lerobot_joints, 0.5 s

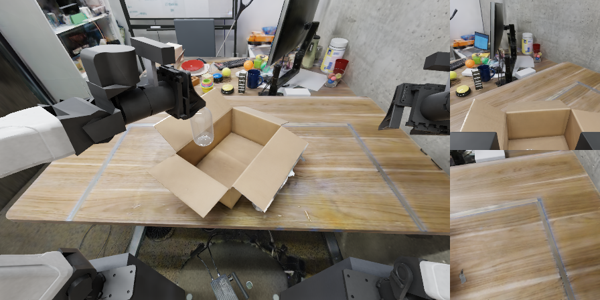R joints -1 72 72 -42 -1 0, 329 -422 226, 72 -15 -68, -21 -98 -2, 74. L joints -44 74 62 3 6 1, 356 104 290, 77 -62 -17, -63 -78 1, 20. Camera -45 25 542, 68 2 -73, 2 -100 -1
{"right_j1.pos": -0.9, "right_j2.pos": 72.3, "right_j3.pos": 71.9, "right_j4.pos": -41.9, "right_j5.pos": -0.7, "right_j6.pos": 0.4, "right_grip.pos": 100, "left_j1.pos": -44.1, "left_j2.pos": 74.4, "left_j3.pos": 62.0, "left_j4.pos": 2.7, "left_j5.pos": 6.2, "left_j6.pos": 1.0, "left_grip.pos": 28}

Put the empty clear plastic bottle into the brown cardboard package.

{"right_j1.pos": -0.9, "right_j2.pos": 72.3, "right_j3.pos": 71.9, "right_j4.pos": -41.9, "right_j5.pos": -0.7, "right_j6.pos": 0.4, "right_grip.pos": 100, "left_j1.pos": -49.3, "left_j2.pos": 86.2, "left_j3.pos": 63.6, "left_j4.pos": 12.0, "left_j5.pos": -0.2, "left_j6.pos": -0.2, "left_grip.pos": 17}
